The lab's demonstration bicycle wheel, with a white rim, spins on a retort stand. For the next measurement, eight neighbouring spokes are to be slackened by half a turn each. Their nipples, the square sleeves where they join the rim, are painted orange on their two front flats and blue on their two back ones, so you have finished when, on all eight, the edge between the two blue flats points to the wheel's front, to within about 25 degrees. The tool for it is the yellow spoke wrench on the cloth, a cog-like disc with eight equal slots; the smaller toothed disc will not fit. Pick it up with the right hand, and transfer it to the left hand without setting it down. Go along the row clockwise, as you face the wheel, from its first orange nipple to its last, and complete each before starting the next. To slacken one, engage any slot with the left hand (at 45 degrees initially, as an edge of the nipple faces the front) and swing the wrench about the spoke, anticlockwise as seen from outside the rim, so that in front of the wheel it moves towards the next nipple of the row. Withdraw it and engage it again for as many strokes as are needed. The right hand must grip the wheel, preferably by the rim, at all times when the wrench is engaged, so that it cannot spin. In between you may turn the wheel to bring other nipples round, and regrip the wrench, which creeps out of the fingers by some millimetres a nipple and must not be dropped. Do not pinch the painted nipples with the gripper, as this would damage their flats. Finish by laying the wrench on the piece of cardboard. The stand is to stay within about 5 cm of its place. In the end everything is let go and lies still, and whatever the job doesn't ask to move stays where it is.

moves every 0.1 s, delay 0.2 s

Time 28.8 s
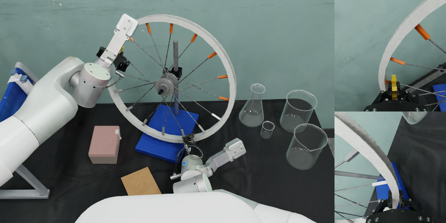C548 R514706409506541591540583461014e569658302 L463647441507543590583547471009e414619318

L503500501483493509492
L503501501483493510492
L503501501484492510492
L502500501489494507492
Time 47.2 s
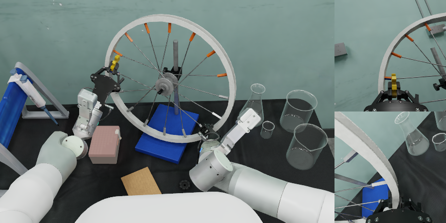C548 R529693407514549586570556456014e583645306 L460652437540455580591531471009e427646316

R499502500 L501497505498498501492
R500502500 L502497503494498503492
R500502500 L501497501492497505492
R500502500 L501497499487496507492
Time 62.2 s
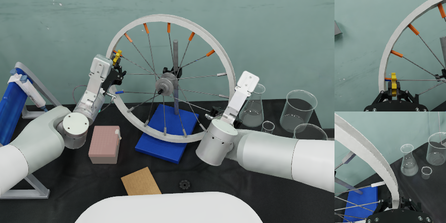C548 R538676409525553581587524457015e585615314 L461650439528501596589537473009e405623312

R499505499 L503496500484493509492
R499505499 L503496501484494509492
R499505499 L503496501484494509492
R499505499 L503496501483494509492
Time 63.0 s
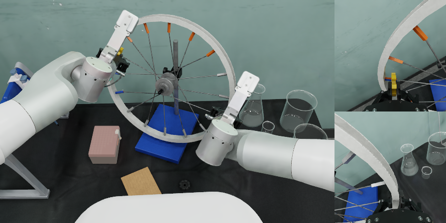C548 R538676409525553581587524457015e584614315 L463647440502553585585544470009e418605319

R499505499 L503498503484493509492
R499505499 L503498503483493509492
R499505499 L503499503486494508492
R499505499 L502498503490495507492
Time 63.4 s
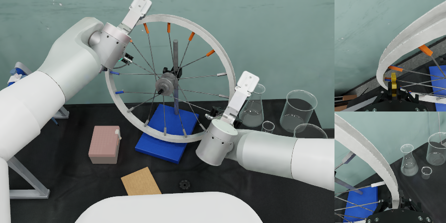C548 R538676409525553581587524457015e584614315 L464647441490569571582546467009e433601323

R499505499 L501499500499499502492
R499505499 L501498498506501498492
R499504499 L500496495510505493492
R499504499 L501495491512506492492
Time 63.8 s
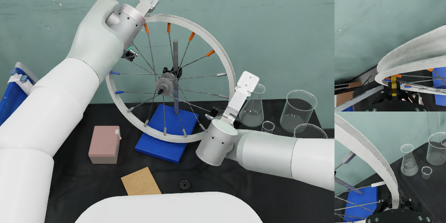C548 R538676409525553581587524457015e584614315 L464647441484571568581549468009e442600324

R499504499 L501496489514507490492e440501487
R499504499 L501498488515508490492e446504485
R500500499499499497490 L497501489516508492492
R502497500498498496490 L496505490515507492492
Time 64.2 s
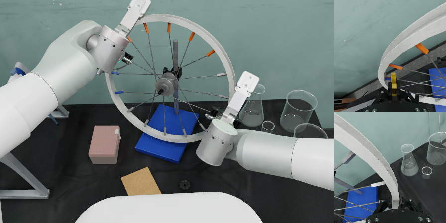C548 R538676409525553581587524457015e584613315 L464644438498556583584546470009e420601320

R503493501497498494490 L496509491514507492492
R503490501496498493490 L496509493514506492492
R503488502496498492490 L495512494513506492492
R503487502497499492490 L495512495513507492492
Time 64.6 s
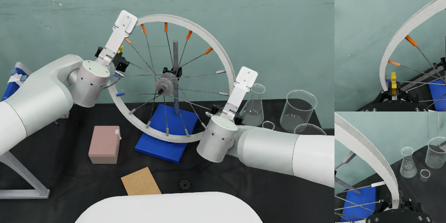C548 R539672410526554580590517459015e584611315 L463644435512535593586544473009e406606314

R502486503497499492490 L494513496514506492492
R502486503496498491490 L494513496514506492492
R501486503496498491490 L496515497513506492492
R501487503496498491490 L494514499513506492492
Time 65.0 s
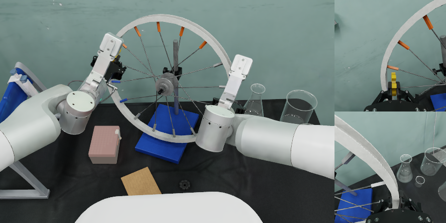C548 R540666411531554579592505461015e582606315 L462645434524511596588540473009e401614310

R501488503496498492490 L495514499514506492492
R500490502496498493490 L495514499513506493492
R500495501498499495490 L497513500507504496492
R500497500498499496490 L497511501508504496492
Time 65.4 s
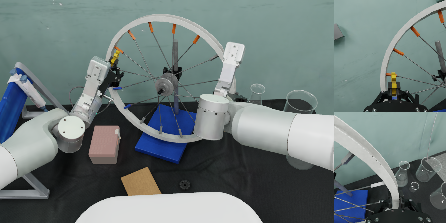C548 R540660413534554577593493464015e580602316 L460649433533487593589536473009e402624310

R500497500497499495490 L499506501512505494492
R500499500498500496490 L498510501508503495492
R500502499 L499509501508503495492
R500504498 L499506502512505494492
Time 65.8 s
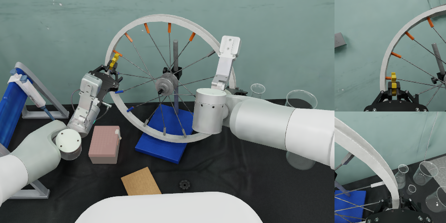C548 R540658413535553577593489465015e578601316 L459651433537474589590534473009e407631312

R500505498 L498508502509504496492
R500505498 L498508503506502496492
R500505498 L499504504507503495492
R500504498 L501505503505502497492
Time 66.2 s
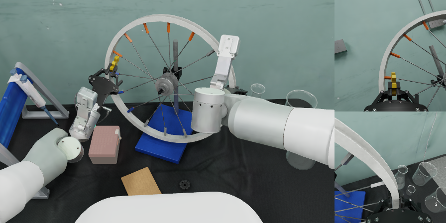C548 R540658413536553577593489464015e578600316 L459652434540460582590532472009e416639314

R500503498 L499504501
R500503498
R500502499
hold
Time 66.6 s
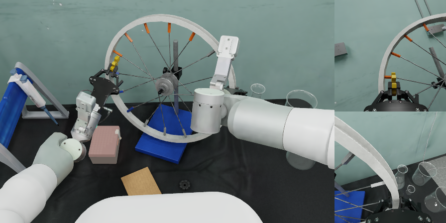C548 R540658413536553577593489464015e578601316 L459653435541456580591531471009e423644315

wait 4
L501500503
L501500506499500499492
L502499508
L503499508
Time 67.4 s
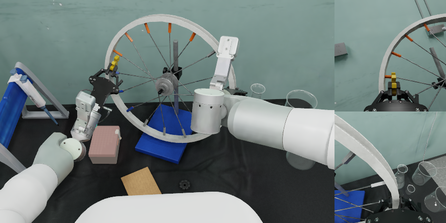C548 R540658413536553577593488464015e578601316 L459653436541455580591531471009e425644315

L503499507498499501492
L503499506497499502492
L502497503494498504492
L501498501492497505492
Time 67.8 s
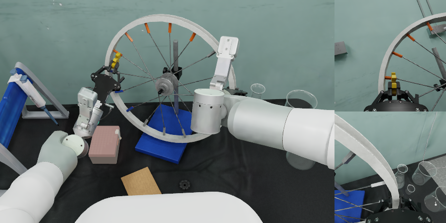C548 R540658413536553577593488464015e578601316 L460652438540457581591530471009e424643316

L501497499487495507492e455473492
L501496499484494509492e457470490
L501495498483494509492
L501495498484493509492
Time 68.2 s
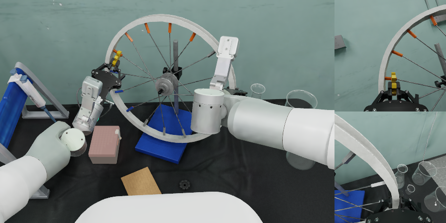C548 R540658413536553577593488464015e578601316 L461651438537475590590533472009e412634314

L502496498484493510492
L502496499483493510492
L502496499483493510492
L502496500484494510492
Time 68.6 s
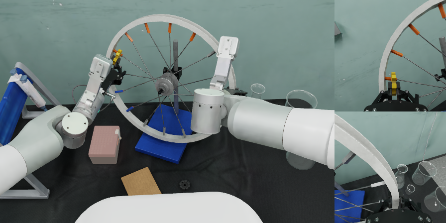C548 R540658413536553577593488464015e578601316 L461650438528501596589537473009e404623312

L502496500484494510492
L502496501483493510492
L503496501483493510492
L503497501484493510492
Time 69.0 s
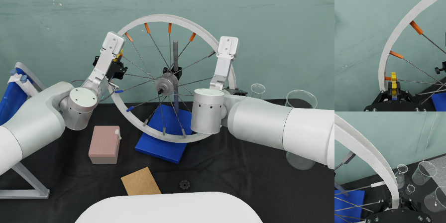C548 R540658413536553577593488464015e578601316 L462648438517527595587542472009e406614314

L503497502484493510492
L503497502483493509492
L503497502483493509492
L503498503483493510492
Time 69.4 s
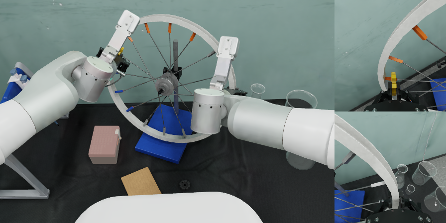C548 R540658413536553577593488464015e578601316 L463647439503550586584545470009e416606319

L503498503483493510492
L503498503484493510492
L502498502489495507492
L501499501494496505492
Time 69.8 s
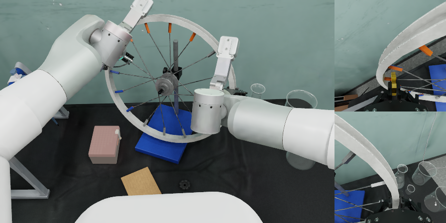C548 R540658413536553577593488464015e578601316 L464646440489569571581547466009e433600323

L501500501495497503492
L501500501495498503492
L500499500499499501492
L500499499503500500492
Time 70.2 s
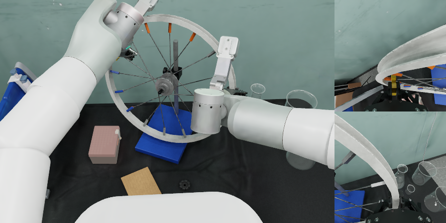C548 R540658413536553577593488464015e578601316 L464646441483575564581548465009e446599325

L500500498504502498492
L500499498504502497492
L499497494508504495492e457490495
L499495491512506493492e444491491
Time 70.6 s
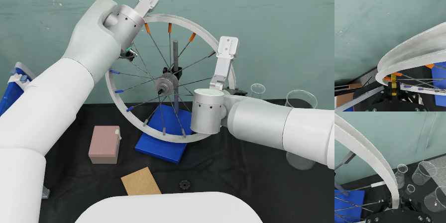C548 R540658413536553577593488464015e578601316 L464646440484571568581549467009e440598324

L497494489514507493492
L497496488515507492492
L497502488514507491492
L495506489514507491492
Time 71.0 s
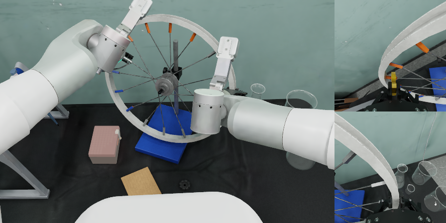C548 R540659413536553576593488464015e578601316 L464643437500554584583547470009e419599319

L494508492514507492492
L493510493514507492492
L493513494514506492492
L493514494513506492492
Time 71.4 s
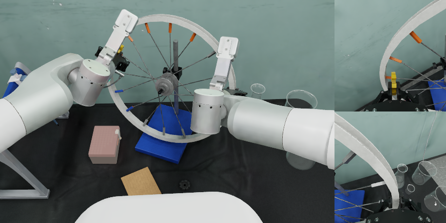C548 R540659413536553576593488464015e578601316 L463643435513535593585544472009e407604314

L494515495513506492492
L493514497513506492492
L493516497513506493492
L492515499514506493492
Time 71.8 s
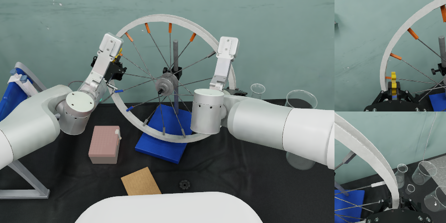C548 R540659413536553576593488464015e578601316 L462645433525512596588539473009e401612310

L493516499514506492492
L494517500513506492492
L495517501513506493492
L496513502513505493492
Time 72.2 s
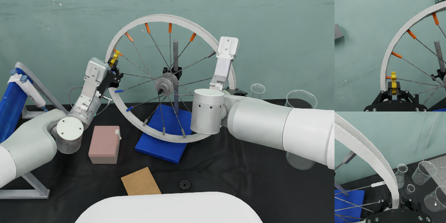C548 R540659413536553576593488464015e578601316 L460649433534487593589535472009e402622310

L497510501508503496492
L499510502508503496492
L499506503511504494492
L499510503508503495492
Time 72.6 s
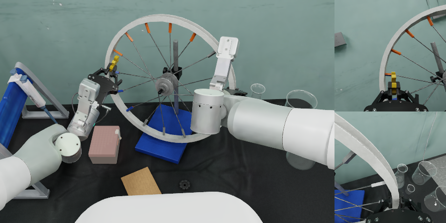C548 R540659413536553576593488464015e578601316 L459651433539467586590532472009e410634313

L499508505507503496492
L499504506508503496492
L499505504505501498492
L499505502
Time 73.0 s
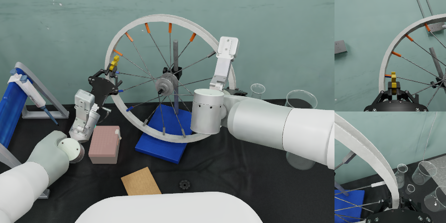C548 R540659413536553576593488464015e578601316 L459653434541456580591530470009e419641315

hold
hold
hold
hold
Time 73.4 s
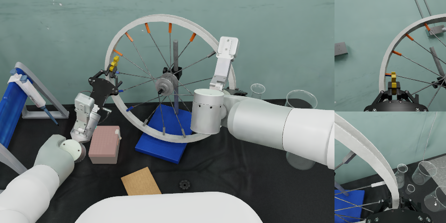C548 R540659413536553576593488464015e578601316 L459654435541455580591530471009e426645315

L502498503
L503497505
L504497507
L503498508
L502499507498498501492e499497501
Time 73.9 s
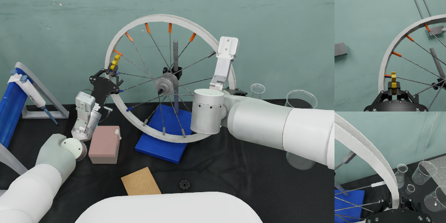C548 R540659413536553576593488464015e578601316 L460653436541454579591530471009e427645316

L502498506497498501492e485492500
L502496503494498503492
L501497501491496505492
L501496500487495508492
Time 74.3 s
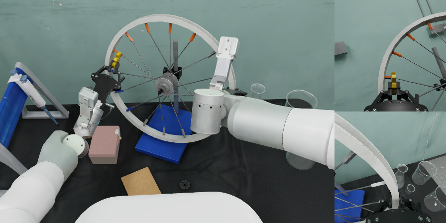C548 R540659413536553576593488464015e578601316 L460653438539458582591530472009e424642316

L501496498484494509492
L501495498483494510492
L501495498483494510492
L501495498483493510492
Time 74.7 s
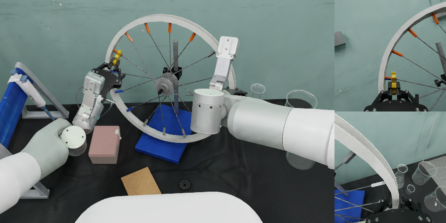C548 R540658413536553577593488464015e578601316 L461651438535481592590534473009e409629314

L502495498483493510492e487476495
L502495499484493510492e493479498
L502495499484493509492
L502495499483493509492
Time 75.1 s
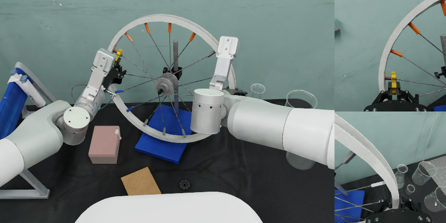C548 R540658413536553577593488464015e578601316 L462649438524511596588539473009e404617313

L502495500483493510492
L503495501484493510492
L503496501484493510492
L503496502483493510492
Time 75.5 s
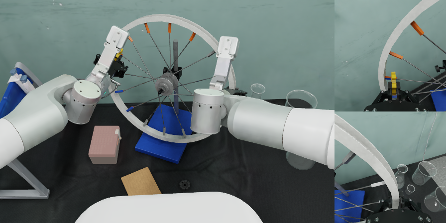C548 R540658413536553577593488464015e578601316 L462648438514533593586542472009e408610315

L503496502483493510492
L503496502483493510492
L503497502483493510492
L503497503483493510492
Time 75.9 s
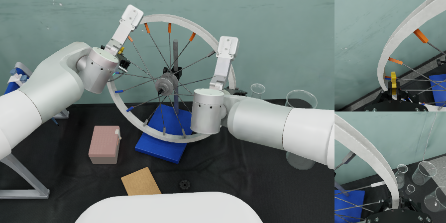C548 R540658413536553577593488464015e578601316 L463646439497559581583546470009e423602321

L503498503484493510492
L502498502489494508492
L501498501494496505492
L500499501495497503492
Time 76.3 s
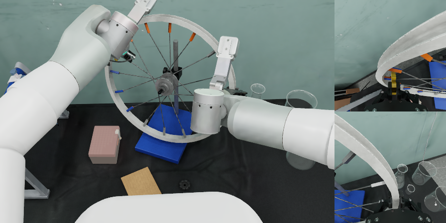C548 R540658413536553577593488464015e578601316 L464646440485572568581548467009e440598324

L500499501495498503492
L500499500499499502492
L499499499503500500492
L499499498504502498492
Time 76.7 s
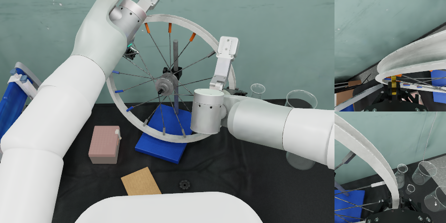C548 R540659413536553576593488464015e578601316 L465646440481574564580549467009e450599324

L499499498504502497492
L499497494508504495492e455489495
L498495491512506493492e442489491
L497494488514507493492
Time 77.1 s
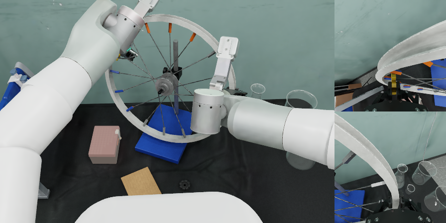C548 R540659413536553576593488464015e578601316 L465646440486570570582548469009e437597323

L496496488515507492492
R500494502499499497490 L497496479513507491492
R499489503497498494490 L497497471510507491492
R498483506497498491490 L500495471509508491492
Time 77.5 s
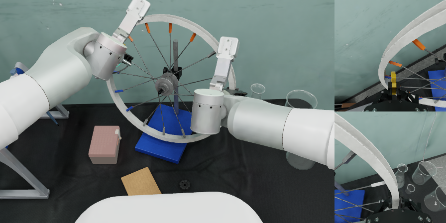C548 R540658413536553576593486465015e577600316 L464643435500554584584546471009e416597317

R498481507496498490490 L501497472508508490492
R497480507496498490490 L502501473507508489492
R496480507496497490490 L503502474506509489492
R496482507497498491490 L503503474505509489492
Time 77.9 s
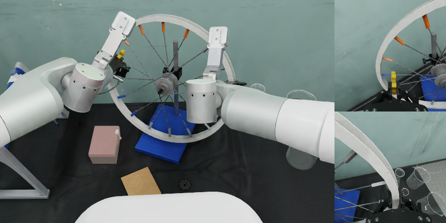C548 R539652415541553575591472470014e572597317 L466641424517540590586537466009e401600309

R496484506498498492490 L503503475505508489492
R497490504499499495526 L504505476505508489492
R499495502500500498526 L504507477505509489492
R491495491501500504522 L504508479505509489492
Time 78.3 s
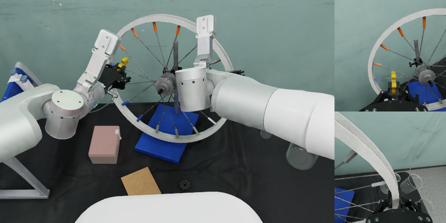C548 R538646417544551574588461474017e568594317 L469640414535527590587527458009e391605301

R484493481502498509506 L504508480505508489492
R479493479503496513527e523499494 L505509481505508490492
R480495481503496516527e526503494 L506510482505509490492
R480500482503496518518 L507510483504509489492
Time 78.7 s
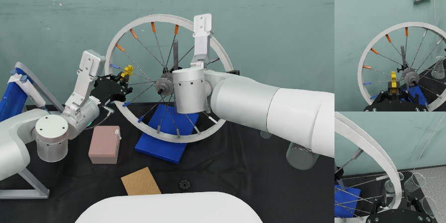C548 R532643412536553577593472475047e572593316 L472641407550512586584517449009e387610296

R482501483504496518500 L506510484504508489492
R483502485503496518500 L506509485505508490492
R484503486503496517500 L506510486505508490492
R484503486503497517500 L507510487504508490492
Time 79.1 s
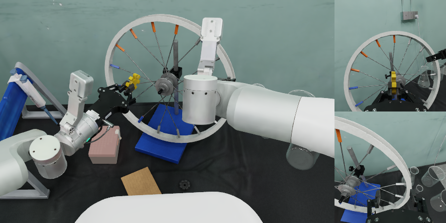C548 R524643406517556581598498481065e581595314 L475642400561495579579509439009e386615294

R484504486503496517500 L509511486504508490492
R484504487503496518500 L509510487505509489492
R485505487503496518500 L509510487505509489492
R485505487503496517500e519528492 L509509489505508489492
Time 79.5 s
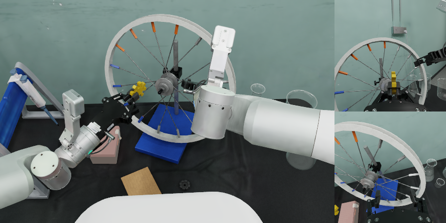C548 R516643401498554584596524487065e589600311 L479644394569479569571503430009e388621297

R486505488503496517500e518531492 L510508488505508489492
R485508487502496518500 L509508491504507491492
R486508487502496518500 L507507493503506494492
R485507488503496517500 L503504497502503497492e503517497
